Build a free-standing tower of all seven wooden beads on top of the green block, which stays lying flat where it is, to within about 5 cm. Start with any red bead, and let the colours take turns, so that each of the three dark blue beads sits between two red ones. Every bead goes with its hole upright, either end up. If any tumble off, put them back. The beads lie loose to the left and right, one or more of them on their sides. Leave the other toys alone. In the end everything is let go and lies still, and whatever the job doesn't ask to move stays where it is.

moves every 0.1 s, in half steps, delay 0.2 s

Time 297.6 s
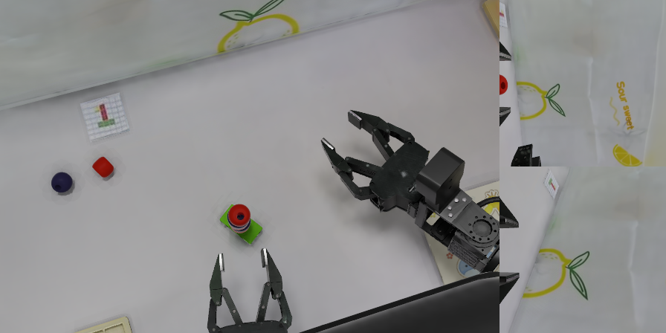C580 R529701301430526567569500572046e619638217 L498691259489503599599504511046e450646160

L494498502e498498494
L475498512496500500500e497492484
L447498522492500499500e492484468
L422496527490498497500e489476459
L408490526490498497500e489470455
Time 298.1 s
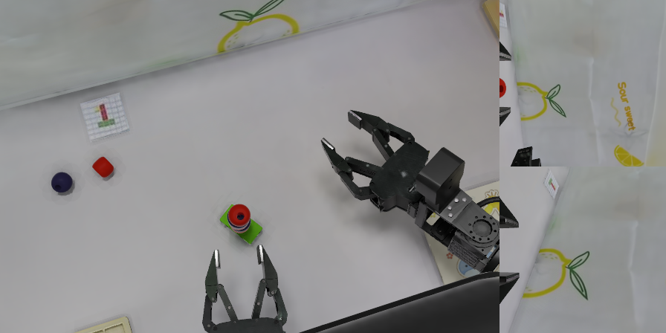C580 R529701301430526567569500572046e619638217 L494691262490506599599503510046e450644157

L401482521492500499500e489468453
L407476512496502500500e487468457
L424478507498502500500e490472465
L452484503e493482478
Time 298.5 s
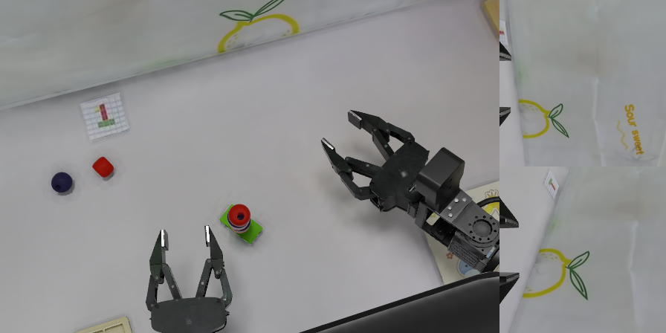C580 R529701301430526567569500572046e619638217 L476688266492512599600502508046e448639149

L478492499e497490488
L494498498
hold
hold
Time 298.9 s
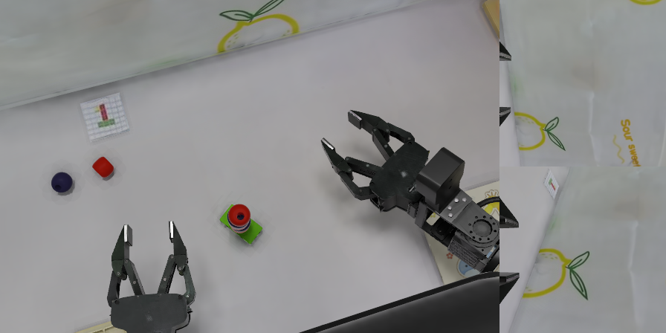C580 R529701301430526567569500572046e619638217 L470686266492512599600502508046e446637146

hold
L498506502498504500500e496500502
L489526511494508502500e493504509
L469552522490514507500e487512521
L448574531489518511500e484518533
L426584535485518511500e481520541
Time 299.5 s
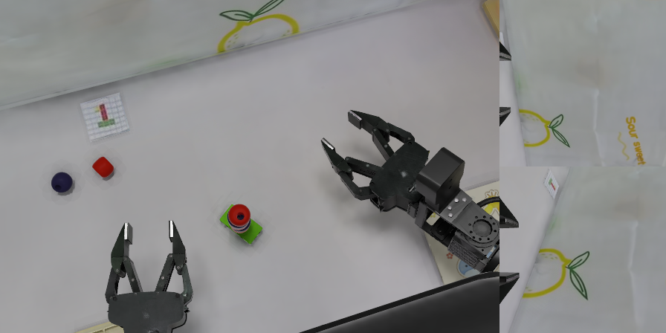C580 R529701301430526567569500572046e619638217 L469690268497515599600503503046e446637147

L410588536483518509500e477520546
L396584533482518505500e475520550
L386574530482514503500e475518552
L383560524484510501500e475514550
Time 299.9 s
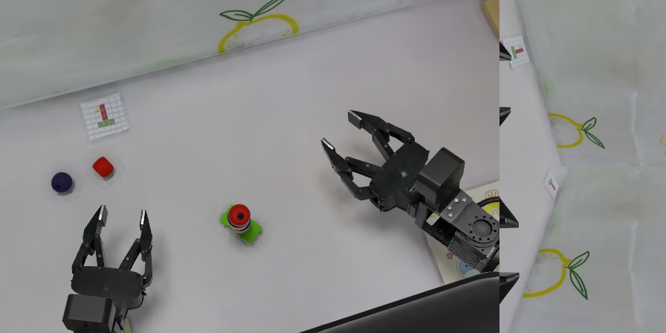C580 R529701301430526567569500572046e619638217 L454709275512528595599506485046e441641156

L393544519488508497500e477512546
L407532512490504495500e481508539
L426518509492502497500e486506529
L454510505e491504519
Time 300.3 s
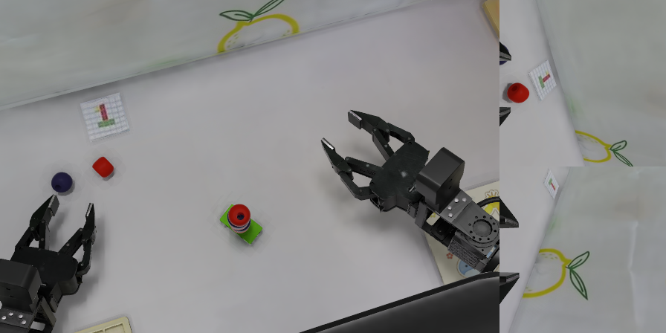C580 R529701301430526567569500572046e619638217 L434718278520537591597502478046e437644164

L476502504e497502510
L494502500
hold
hold
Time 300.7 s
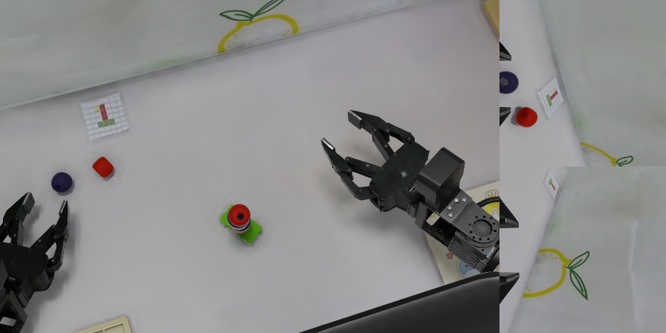C580 R529701301430526567569500572046e619638217 L429719278520538590597501477046e436644167

hold
L503504512
L505504522
L510514535498498498500
L511526543498494500500
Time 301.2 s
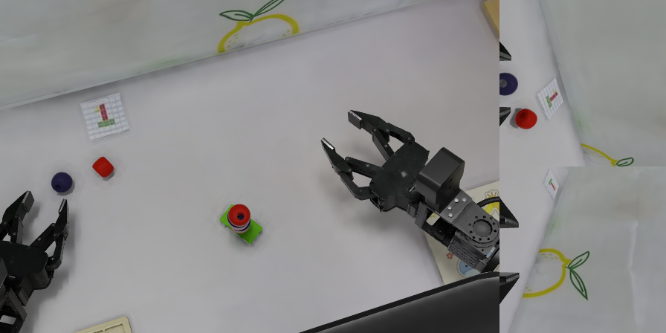C580 R529701301430526567569500572046e619638217 L429720280520538590597501478046e437645169

L508530538
L506532528
L501526514
L503516508
